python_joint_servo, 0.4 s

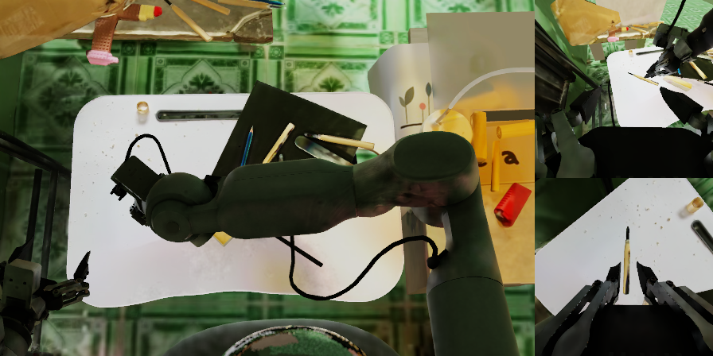R joints 10 88 -71 87 113 -36 50, 405 231 39, 28 34 -90, 77 -64 0, 26. L joints 122 -65 -71 -134 -34 26 24, 299 341 159, 78 -21 -59, -26 -97 0, 92. Camera 119 16 1220, 25 -1 -97, -4 -100 0
right.servo_j([0.177, 1.537, -1.246, 1.524, 1.966, -0.628, 0.880])
right.gripper.move(0.026)
left.servo_j([2.133, -1.127, -1.238, -2.347, -0.599, 0.445, 0.418])
left.gripper.move(0.092)

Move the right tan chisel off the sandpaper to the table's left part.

right.servo_j([0.352, 1.254, -1.320, 1.717, 1.868, -0.689, 0.608])
right.gripper.move(0.027)
